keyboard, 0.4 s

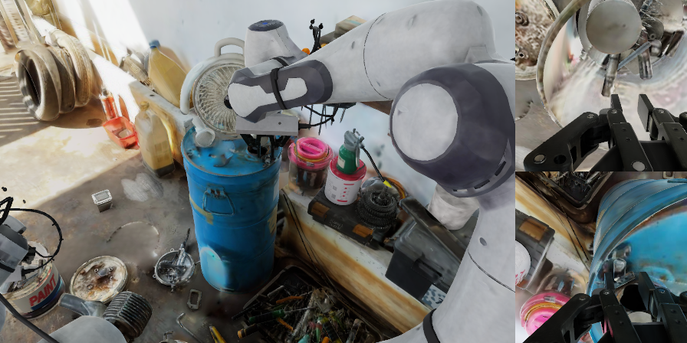R 36 585 725, 5 99 9, -100 5 7, 30. L -714 976 639, -8 93 35, -98 0 -22, 23. Camera 1150, 2 67 74, 100 -2 0

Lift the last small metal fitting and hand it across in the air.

R> f5 x1 L> x1
